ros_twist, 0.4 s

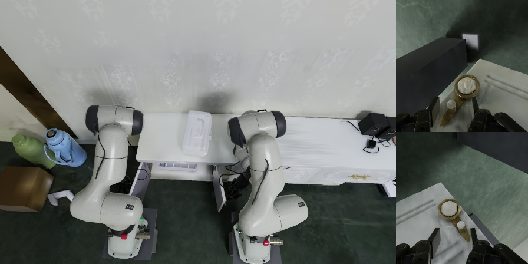R 203 -219 192, -45 53 -72, -85 -3 52, 46. L 186 372 170, -52 -39 -76, 84 -10 -52, 49. Camera -177 -12 1565, 51 0 -86, 4 -100 3

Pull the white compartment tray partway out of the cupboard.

right_twist: {linear: {x: 0.000, y: 0.019, z: -0.088}, angular: {x: 0.03, y: 0.00, z: 0.13}}
right_gripper: {position: 0.054}
left_twist: {linear: {x: -0.028, y: -0.005, z: -0.091}, angular: {x: 0.14, y: 0.09, z: 0.03}}
left_gripper: {position: 0.054}
